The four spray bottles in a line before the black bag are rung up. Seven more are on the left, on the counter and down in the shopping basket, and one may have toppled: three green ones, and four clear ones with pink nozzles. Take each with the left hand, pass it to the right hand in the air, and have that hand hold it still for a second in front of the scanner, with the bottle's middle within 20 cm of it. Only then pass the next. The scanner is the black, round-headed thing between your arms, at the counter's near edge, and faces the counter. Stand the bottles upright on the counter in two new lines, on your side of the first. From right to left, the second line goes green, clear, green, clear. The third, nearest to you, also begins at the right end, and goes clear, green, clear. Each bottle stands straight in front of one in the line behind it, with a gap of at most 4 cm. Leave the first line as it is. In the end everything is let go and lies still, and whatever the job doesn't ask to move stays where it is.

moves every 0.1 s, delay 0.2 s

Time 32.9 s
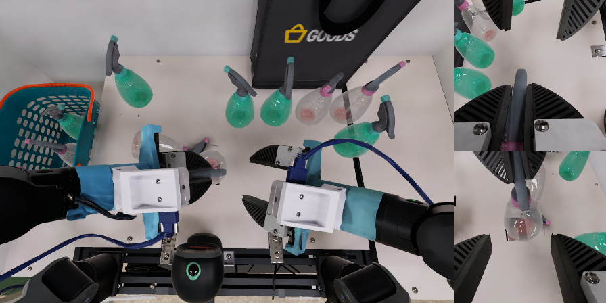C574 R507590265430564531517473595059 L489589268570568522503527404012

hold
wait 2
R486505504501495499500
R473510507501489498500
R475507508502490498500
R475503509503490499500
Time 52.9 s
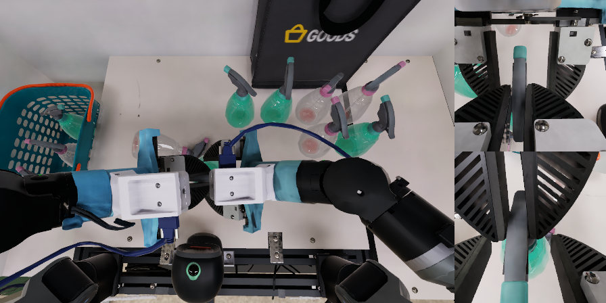C574 R487598268426566513496477597059 L489588266569570521505525403012

R497500501
R499499501500501500460
R499499500500501500460
R500500500500501500460
R500500500500501500469
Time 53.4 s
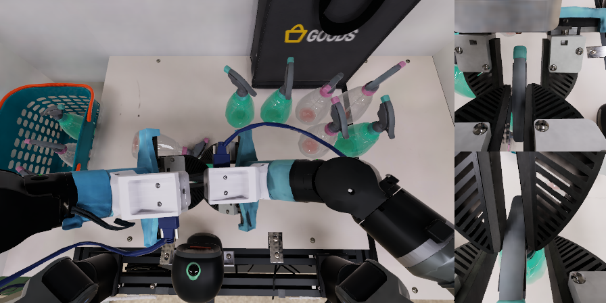C574 R485598268426566513496476597038 L489588266569570521504525403012

R500500500499501500469
R501500500499500500469
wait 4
L501500499499500499533
L501500499499500499533
L500500499500500500525
L500500499500500500506
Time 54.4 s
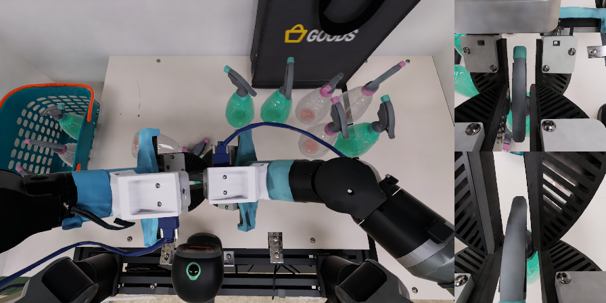C574 R485598268426566513497477597031 L489588266569569521504525403028

hold
hold
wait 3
L494495498
L488490495
L483479490500500499500
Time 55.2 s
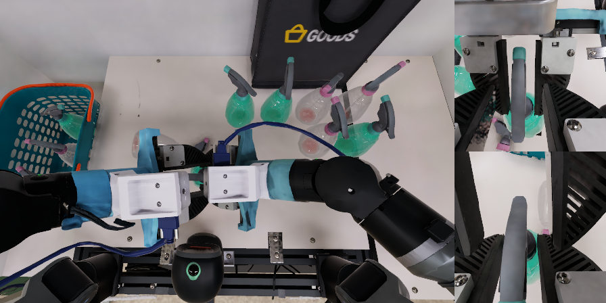C574 R485598268426566513497477597031 L489587266569569521505525403044

L480470486500501497500
L482467486500501497500
L476485495499500503500
L470502504498500509500
L468513508498500511500
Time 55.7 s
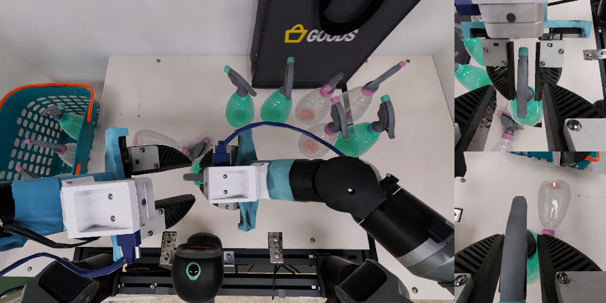C574 R485598268426566513496477597031 L482578263571567523507526404044

L476527507496502514500
L485538506493504515500
L489545506491505515500
L492546512490505515517
L494545517491505515517
